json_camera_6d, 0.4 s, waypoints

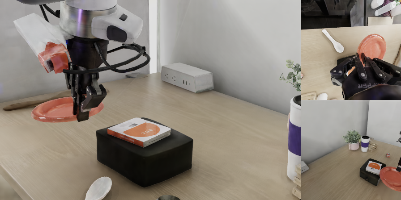R -128 22 799, -15 82 54, -51 -54 67, 15. Camera 426, 0 -95 -32
{"arm": {"position": [-0.128, 0.022, 0.799], "rotation": [-0.846, 0.176, -0.503, -0.511, -0.537, 0.671], "gripper": 0.015}}

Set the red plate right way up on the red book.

{"arm": {"position": [-0.031, 0.024, 0.826], "rotation": [-0.834, 0.177, -0.523, -0.526, -0.543, 0.655], "gripper": 0.000}}
